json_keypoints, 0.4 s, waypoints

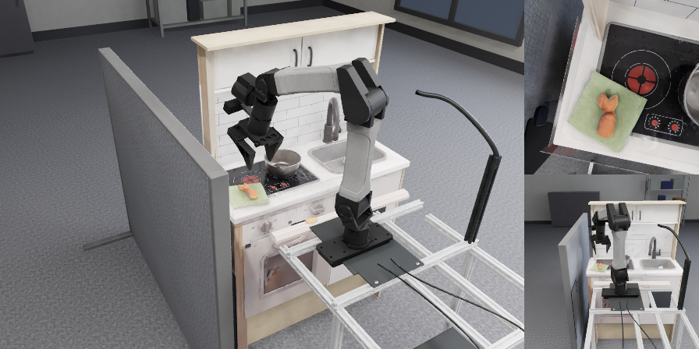R 293 113 137, 34 7 -94, 22 -98 1, 71. Camera -691 665 801, 74 -42 -53, -49 -87 1
{"arm": {"points": [252.3, 104.7, 249.8, 282.5, 157.4, 136.7, 302.6, 68.5, 137.4]}}

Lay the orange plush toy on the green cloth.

{"arm": {"points": [250.0, 102.7, 259.6, 282.4, 157.9, 147.8, 303.0, 66.2, 147.9]}}
